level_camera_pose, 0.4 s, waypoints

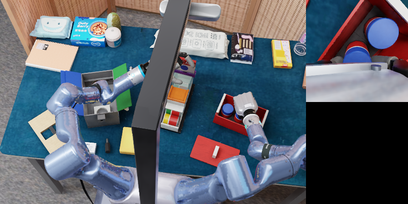R 365 1398 718, 0 100 2, -24 -2 97, 45, tips -23 73 136, -29 136 135, -29 83 76, -47 87 73, -63 88 64. L 114 1137 746, 71 -4 -71, 58 -54 61, 58, tips 33 71 137, 38 147 134, 36 85 76, 53 87 71, 71 91 66. Camera 1463, 0 87 48, 100 0 0
R591849429500600502476498597045t500500500i500500500m500500500r500500500l500500500 L528784437571496429558446561058t500500500i500500500m500500500r500500500l500500500

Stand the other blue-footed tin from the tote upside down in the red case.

R591850429500600502476498597057i500499500 L528784437571496429558446561065
